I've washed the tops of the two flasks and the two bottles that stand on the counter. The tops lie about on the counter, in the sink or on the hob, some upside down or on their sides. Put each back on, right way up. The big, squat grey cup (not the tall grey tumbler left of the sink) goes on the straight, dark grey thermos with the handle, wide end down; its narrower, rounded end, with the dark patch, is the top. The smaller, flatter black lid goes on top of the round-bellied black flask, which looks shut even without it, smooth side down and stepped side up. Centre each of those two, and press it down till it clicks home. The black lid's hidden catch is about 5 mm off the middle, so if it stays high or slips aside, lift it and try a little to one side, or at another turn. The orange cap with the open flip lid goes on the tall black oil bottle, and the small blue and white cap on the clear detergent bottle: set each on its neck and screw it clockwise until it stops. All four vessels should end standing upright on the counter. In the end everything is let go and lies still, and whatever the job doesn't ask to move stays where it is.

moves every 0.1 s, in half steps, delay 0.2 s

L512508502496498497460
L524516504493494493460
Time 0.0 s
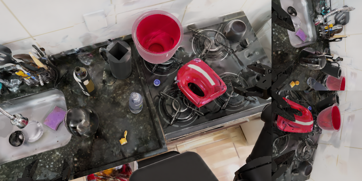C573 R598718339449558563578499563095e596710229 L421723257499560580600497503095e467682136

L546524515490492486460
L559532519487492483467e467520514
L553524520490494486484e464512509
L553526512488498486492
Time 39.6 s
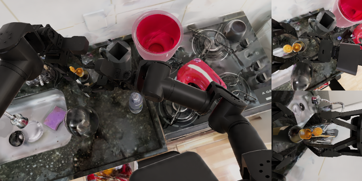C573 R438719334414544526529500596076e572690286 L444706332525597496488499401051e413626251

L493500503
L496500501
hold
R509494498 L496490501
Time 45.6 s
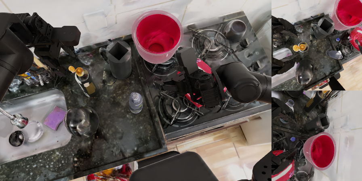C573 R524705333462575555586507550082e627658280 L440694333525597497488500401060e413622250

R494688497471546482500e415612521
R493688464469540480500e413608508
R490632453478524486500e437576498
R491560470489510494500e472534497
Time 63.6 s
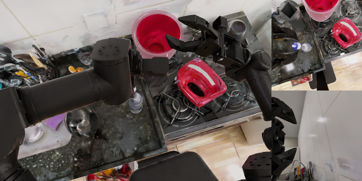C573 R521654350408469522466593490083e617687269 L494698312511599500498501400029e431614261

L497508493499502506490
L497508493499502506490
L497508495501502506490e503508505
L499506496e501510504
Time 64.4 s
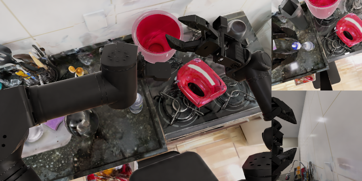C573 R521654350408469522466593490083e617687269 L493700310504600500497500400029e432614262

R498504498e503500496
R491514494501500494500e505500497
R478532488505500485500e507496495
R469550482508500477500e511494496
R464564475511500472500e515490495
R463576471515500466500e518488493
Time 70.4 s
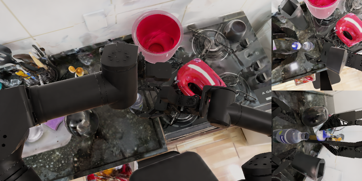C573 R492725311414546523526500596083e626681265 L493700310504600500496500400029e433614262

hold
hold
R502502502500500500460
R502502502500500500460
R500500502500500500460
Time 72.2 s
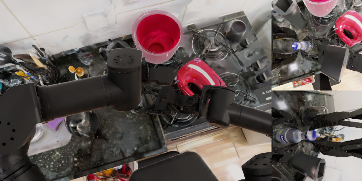C573 R492725311414546523526500596052e626681265 L496708310505600501496501400029e434619265

L498516502
L498514502
L498514500
L498512500e495516503
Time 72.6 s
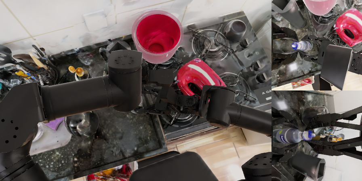C573 R492725311414546523526500596052e626681265 L496710310505600500496501400029e434621265

L496508499
L498508500500512500490
L498510500500522500490
L496510499500516500490
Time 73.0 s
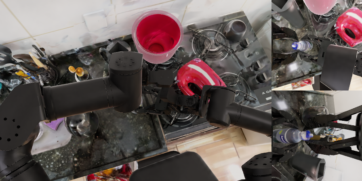C573 R492725311414546523526500596052e626681265 L496712310505600500494501400029e434623266

L496508499500522500490
L496508499500532502490
L494508499500536502490
L494506499500536502490e485506493
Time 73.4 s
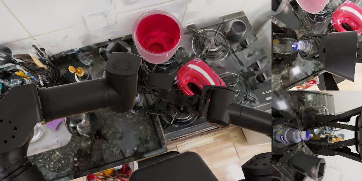C573 R492725311414546523526500596052e626681265 L496712310505600500478501402029e432622264

L494506497500538500490e483512495
L496506497498536500490
L496506499498536500490
L496506499498536500490
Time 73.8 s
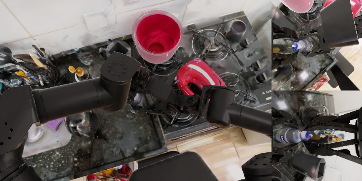C573 R492725311414546524526500596052e626681265 L496713310504600499452501412029e429621263

L496506499500534500490
L496506499500534502490
L496506499498536502490e494520501
L496506499498536500490e493524503
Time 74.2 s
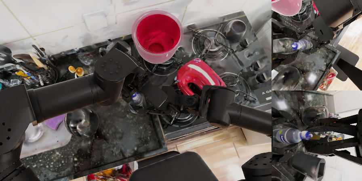C573 R492725311414546524526500596052e626681265 L496713310503600498428501431029e428622262

L498506500498534498490
L496506499500536500490
L496506499500536502490
L496506497498536502490
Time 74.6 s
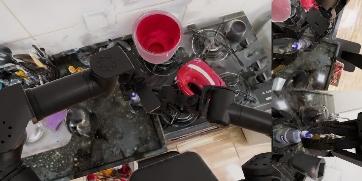C573 R492725311414546524526500596052e626681265 L496713310503600497413501450029e428625263

L496506499498536500490e506526509
L498506500498536500490e506528509
L498506500498534500490
L498506500500536500490
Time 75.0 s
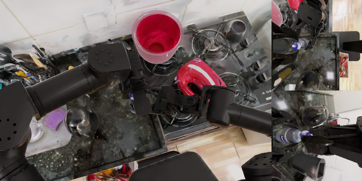C573 R492725311414546523526500596052e626681265 L496713310501600496403500476029e429627264

L498506500500536500490
L498506500500536502490
L498506500500528502490e516524511
L498506500500522502490e511526508
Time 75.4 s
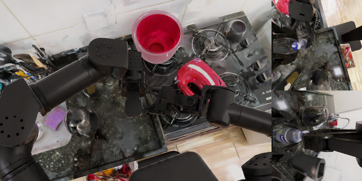C573 R492725311414546523526500596052e626681265 L496713310500600496400500502029e432630266

L498506500498510500490
L498504500
L498504500
L498506500
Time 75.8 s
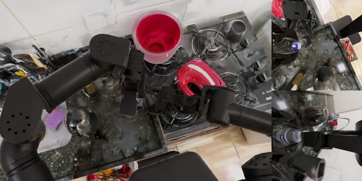C573 R492725311414546523526500596052e626681265 L496713310499600496401500515029e434633268

L498506500
L498504500
L498504500
L498504500
L498504500
L498506500
L498504500
L498504500
L498504500
R500500500500500500532 L498504500500500500532
R500500500500500500532 L498504498500500500532
R500500502500500500528 L498504498500500500529
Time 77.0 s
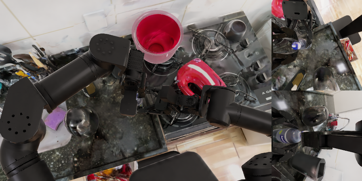C573 R492725311414546523526500596053e626681265 L496713310499600496401500515031e434633268

R500500502500500500513 L498500500500500500514
L498500502500500500505
hold
hold
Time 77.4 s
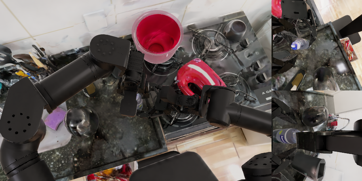C573 R492725311414546523526500597082e626681265 L496713310499600496401500515059e434633268

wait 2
R511494498 L500490500
R519490495 L500480502
R520488494 L502476502
R518490493 L502478502
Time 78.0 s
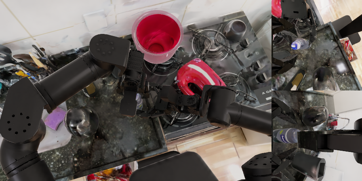C573 R493725311414546523526500596082e627680265 L496713310499600495401500515060e434633268

R518490493 L504478503
R517490495 L504478503
R515492495 L504480503e500504500
R513492494 L504482503e500504500
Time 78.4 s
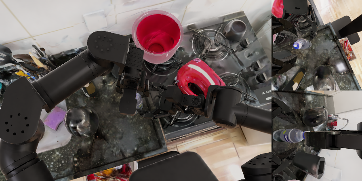C573 R497723310414546523526500597082e630676264 L495709310499600495401500515060e434631267

R511494494 L506486499
R511494496 L502486500
R511494496 L502484502
R509494496 L502486502
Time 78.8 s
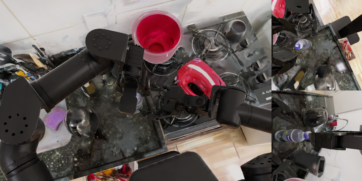C573 R499721310414546523526500597082e632674263 L496706310499600495401500515060e434631267

R509494496 L504486503
R507494497 L504490501
R506496499 L504490501
R507494497 L504488501
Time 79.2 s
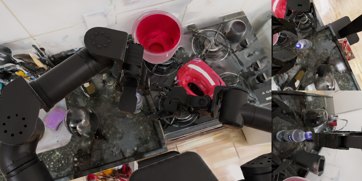C573 R501721309414546523526500597082e634671263 L496705310499600495401500515060e434630267

R507494495 L504486501
R507494495 L504486501
R509494496 L504486501
R509494496 L504486503
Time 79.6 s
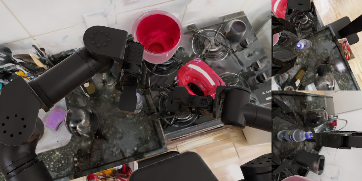C573 R502720309414546523526500597082e635669262 L496703310499600495401500515060e434629267

R509494496 L504486503
R507496497 L504490501
R502498498 L504494501
L504496499
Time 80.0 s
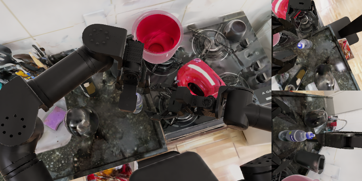C573 R504719308414546523526500597082e636667262 L496701311499600495401500515060e434628267

L504496499
L504496501
L504496501
L504496501
L502498500
hold
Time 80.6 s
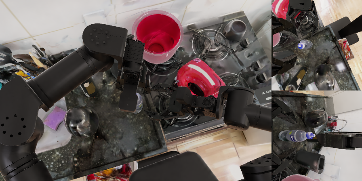C573 R504719308414546523526500597082e637667262 L496701311499600496401500515060e435628267

hold
hold
L487502492500494498535
L475504483499488496535
L454506473500482492528
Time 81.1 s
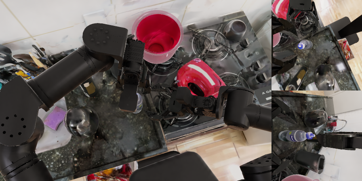C573 R504719308414546523526500597082e637667262 L496701310500600495401500513066e432628265

L442510463500478490513
L447510468500480492500
L447510466500480492500
L444512461498476489500
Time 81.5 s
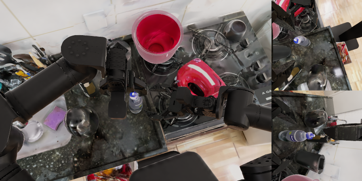C573 R504719308414546523526500597082e637667262 L487702305507600496400507499095e419629257

L440512464498476489500e431526432
L442512463498478491500e436530429
L442512461498476489500
L447510466498478489500
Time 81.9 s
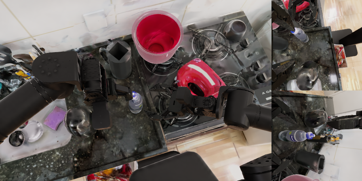C573 R504719308414546523526500597082e637667262 L477703299514599497402513485095e408631247

L445510465498476489500
L440510462496472489500
L445512467496476491500
L449512468496476491500
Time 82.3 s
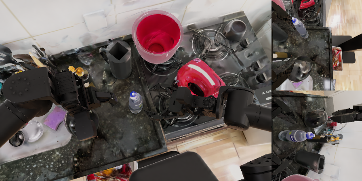C573 R504719308414546523526500597082e637667262 L466704292522598499407520468095e398635232

L444512463496474489500
L449510468496476491500e481524427
L449512468496476491500e487524430
L445512467494472489500
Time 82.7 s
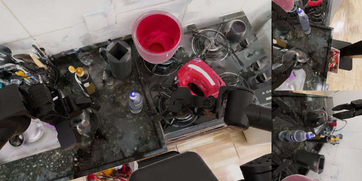C573 R504719308414546523526500597082e637667262 L454706286528596501416525452095e392638216

L452510473496476491500
L452510475496476491500
L443512469494472489500
L450512474493476493500
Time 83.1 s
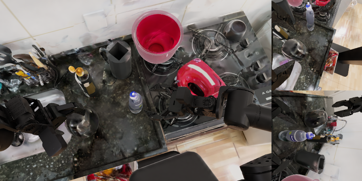C573 R504719308414546523526500597082e637667262 L444707281534594504428529437095e390641202

L451512477493476493500
L444514473494470491500
L451514477495476493500
L453514477493476493500
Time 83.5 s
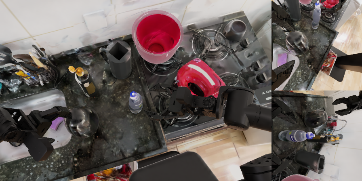C573 R504719308414546523526500597082e637667262 L434709277538592507441531425095e390641193

L444516475492470488500
L453516481493476493500
L455518481493476495500
L445518479492468490500
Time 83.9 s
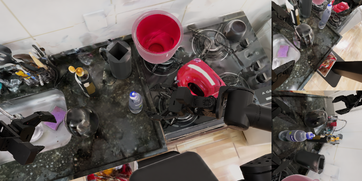C573 R504719308414546523526500597082e637667262 L423711272542590511459530414095e392642183

L455516481493476493500
L457520482493476495500
L448522482493470493500
L431530477489462492500
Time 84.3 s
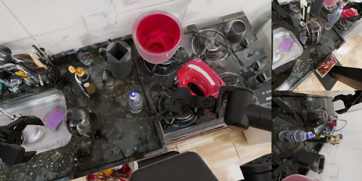C573 R504719308414546523526500597082e637667262 L414713270544588515475528407095e393642178

L435532480490462490500e505486483
L436534482489462492500e504484489
L435538480487462493500
L438538484489462494500
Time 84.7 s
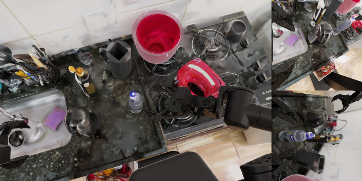C573 R504719308414546523526500597082e637667262 L403718268545587521499524403095e394641175

L437540486491462494500
L442544485489462494500
L443546487489462494500
L447550492489462494500
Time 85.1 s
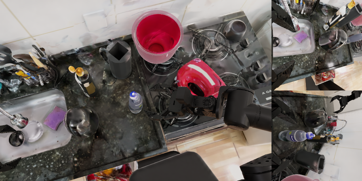C573 R504719308414546523526500597082e637667262 L390725266542586528526518405095e394641175

L448554494489462494500
L450556495489462496500
L450558497491462496500
L455562500491464496500
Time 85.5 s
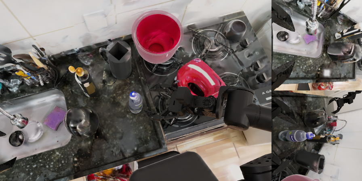C573 R504719308414546523526500597082e637667262 L379734266537587533552510415095e393642177

L456566498490464498500
L476544496492478499500
L476544496492480499500
L467554504492470499500
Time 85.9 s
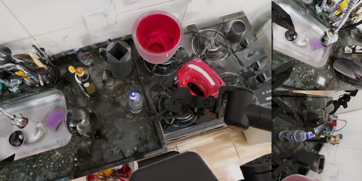C573 R504719308414546523526500597082e637667262 L369745266530588537573505432095e392644182

L476548498494478499500
L478548498494480499500
L467560502492472499500
L478554500492478499500
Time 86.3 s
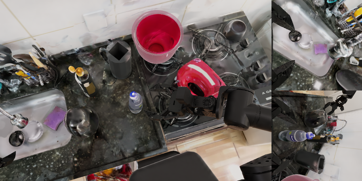C573 R504719308414546523526500597082e637667262 L364752268524589539583502444095e391646186

L478554500494478501500
L473562503494472501500
L480560500494476501500
L482552499494482501500
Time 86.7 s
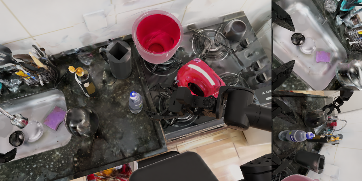C573 R504719308414546523526500597082e637667262 L358762271517590541592501460095e391650192

L484544497494484501500
L488540500496486501500e505530515
L490532498496488501500e506528509
L491528496498490500500
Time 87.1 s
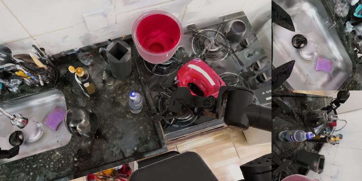C573 R504719308414546523526500597082e637667262 L355771272511591540596500473095e391654199

L494520497498494500500
L494516497498494502500
L496514499
L496514499498496500500
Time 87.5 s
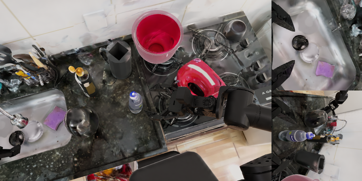C573 R504719308414546523526500597082e637667262 L353776272509591539598500479095e392658201

L496512499498494500500
L496512499
L496512499500496500500
L498508498
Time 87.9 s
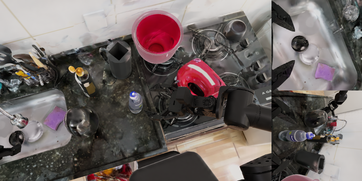C573 R504719308414546523526500597082e637667262 L352778273507592539598500482095e393660202

L499504496
hold
hold
hold
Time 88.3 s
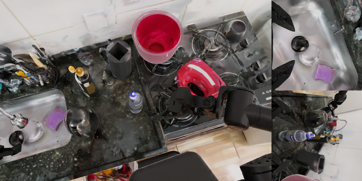C573 R504719308414546523526500597082e637667262 L352779273507592539599500483095e393661204

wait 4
L500508502498498500500
L497516506
L499532514498494500500
L497540514498492502500
L500530508
L499524506
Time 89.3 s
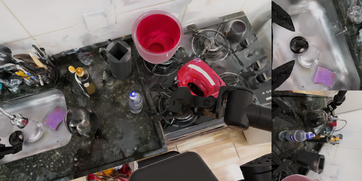C573 R504719308414546523526500597082e637667262 L351784275505592538599500487095e395665207

L498524510
L502526511
L501514504500498500500
L500510502
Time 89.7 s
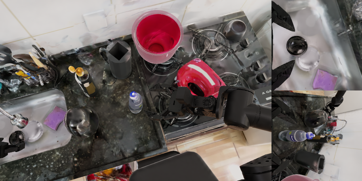C573 R504719308414546523526500597082e637667262 L351788276504592538599500488095e397669212

L501510504
L503512505
L503512505
L502510502
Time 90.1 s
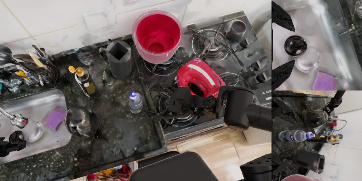C573 R504719308414546523526500597082e637667262 L351791277504592538599501489095e399672214

L503510505
L501510504
L501508504
L502504502
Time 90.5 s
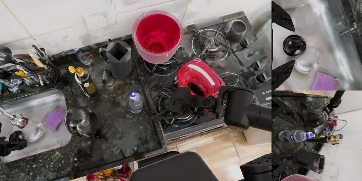C573 R504719308414546523526500597082e637667262 L351793278504592538599501489095e400674216

hold
hold
hold
L502500500500500498460
